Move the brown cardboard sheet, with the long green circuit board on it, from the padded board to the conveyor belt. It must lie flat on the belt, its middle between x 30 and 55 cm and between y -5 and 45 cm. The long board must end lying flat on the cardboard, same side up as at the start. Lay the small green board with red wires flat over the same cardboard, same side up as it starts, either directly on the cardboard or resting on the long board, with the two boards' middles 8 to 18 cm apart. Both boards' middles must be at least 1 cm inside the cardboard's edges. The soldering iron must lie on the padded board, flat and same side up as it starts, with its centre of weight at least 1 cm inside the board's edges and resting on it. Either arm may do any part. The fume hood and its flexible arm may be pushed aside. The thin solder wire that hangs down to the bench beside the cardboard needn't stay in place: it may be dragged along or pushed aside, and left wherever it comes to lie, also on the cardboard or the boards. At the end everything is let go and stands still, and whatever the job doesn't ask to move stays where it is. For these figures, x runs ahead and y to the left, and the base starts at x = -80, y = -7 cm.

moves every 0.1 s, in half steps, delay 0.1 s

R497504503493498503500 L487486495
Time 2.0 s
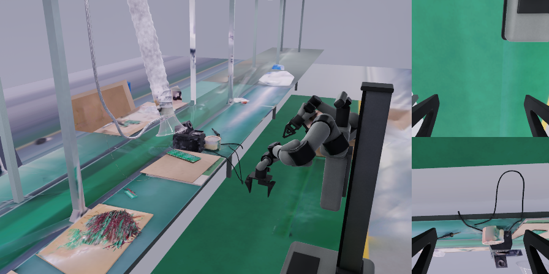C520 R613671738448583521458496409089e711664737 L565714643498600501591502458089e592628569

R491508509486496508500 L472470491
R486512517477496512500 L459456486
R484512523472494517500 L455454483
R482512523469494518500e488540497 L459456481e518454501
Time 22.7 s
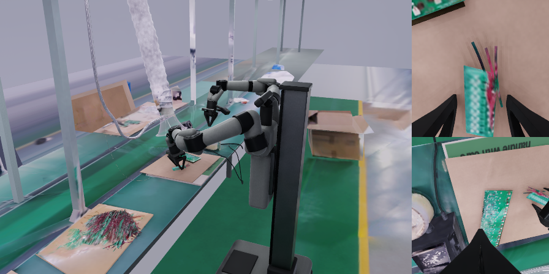C520 R505655728489598485447481418000e593607750 L466700691521597512553498415052e490629602

L507448501
L511434500
L507438501
L503448501
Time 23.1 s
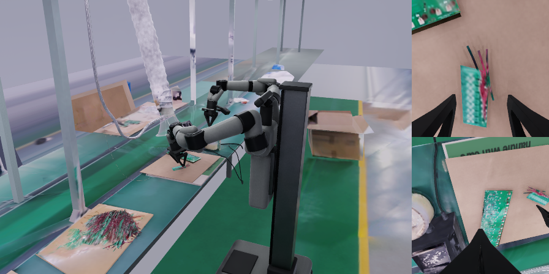C520 R505655728489598485447481418000e593607750 L467694690522597511553498415053e491626601

L505468502
L504480505
L503484507
L503484507
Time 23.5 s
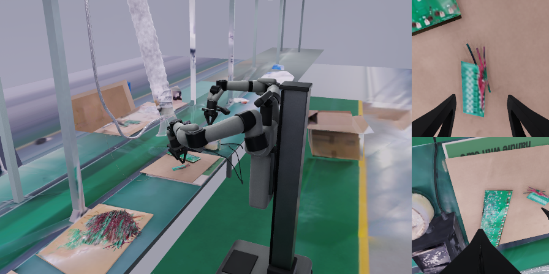C520 R505655728489598485447481418000e593607750 L468691689521597511553498415053e491624600

L503484507
L503484507
L502488505
L501494502
hold
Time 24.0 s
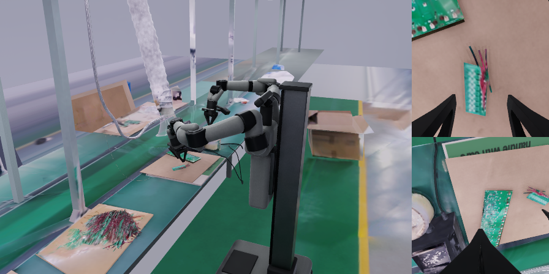C520 R505655728489598485447481418000e593607750 L468689690521597512553499415053e492623600

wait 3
L518490486500500500506
L534482472500500500506
L538482463508498508508
L534494459516496512505
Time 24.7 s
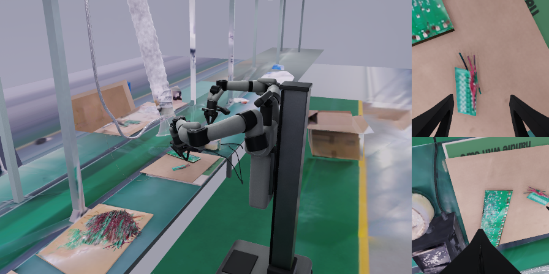C520 R505655728489598485447481418000e593607750 L473685687520597514552501415059e494621595

R495504493498508501500 L527502462523494516500
R489510485497514503500 L515502469528492518500
R482518473493524505500 L515504474531492521500
R475520469492532506500 L515506474531494521500
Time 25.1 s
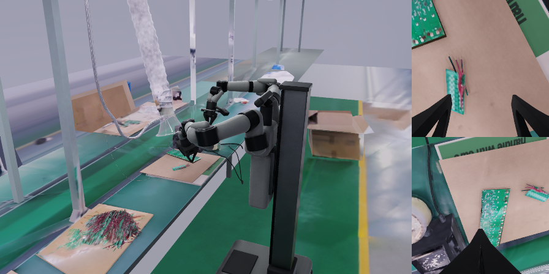C520 R503656726486598484440479423000e594607750 L479684682508595531554522419062e503616582

R472522466492534506500 L516510473530494519500
R473522464492534506500 L515510474531492521500
R472524462492534506500 L516510473531492521500e563478465
R470524463492534506500 L518510472530494519500e562478472
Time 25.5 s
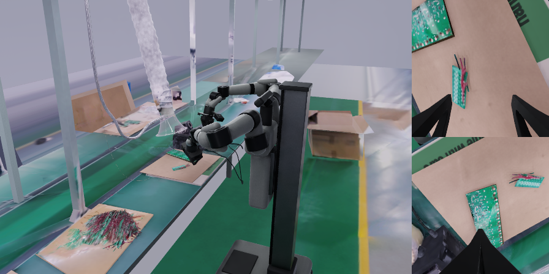C520 R498661719479596481424472442000e595607749 L483685677493585552553547429062e515613572

R470522461492534506500 L511498475530494524505
R468522457490534507500 L511494480532494527505
R469522455490534507500 L523504477531496521500
R469522455490534507500 L522506475530494519500
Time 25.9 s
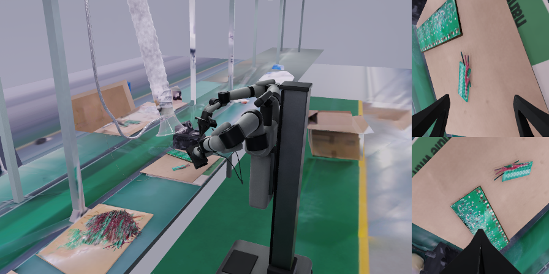C520 R492666713470594483412466467000e592607750 L486685673478569569545570445066e526611567

R471522449490532507500 L520506476531494521500
R470522452490532507500 L524506476532496519500
R469522455489532505500e443500495 L523506477532496519500e505504502
R469522455489532505500e435500492 L521510473530494519500e493508505
